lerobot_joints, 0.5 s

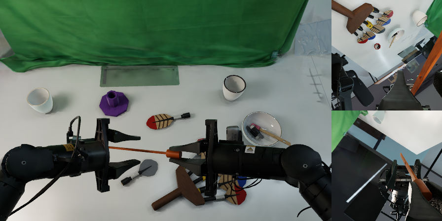R joints 25 68 -54 65 42 62, 217 -19 310, 24 90 -36, -84 1 -54, 15. L joints -19 65 -55 -51 52 -70, 239 74 278, 34 -78 -52, 83 -1 56, 45. Camera 12 15 824, 51 -2 -86, -1 -100 2
{"right_j1.pos": 25.0, "right_j2.pos": 67.5, "right_j3.pos": -53.6, "right_j4.pos": 64.8, "right_j5.pos": 42.2, "right_j6.pos": 62.1, "right_grip.pos": 16, "left_j1.pos": -19.3, "left_j2.pos": 64.6, "left_j3.pos": -54.6, "left_j4.pos": -51.1, "left_j5.pos": 51.8, "left_j6.pos": -69.8, "left_grip.pos": 45}

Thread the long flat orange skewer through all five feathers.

{"right_j1.pos": 25.0, "right_j2.pos": 67.5, "right_j3.pos": -53.6, "right_j4.pos": 64.8, "right_j5.pos": 42.2, "right_j6.pos": 62.1, "right_grip.pos": 0, "left_j1.pos": -12.1, "left_j2.pos": 61.3, "left_j3.pos": -55.8, "left_j4.pos": -51.2, "left_j5.pos": 60.3, "left_j6.pos": -68.7, "left_grip.pos": 46}
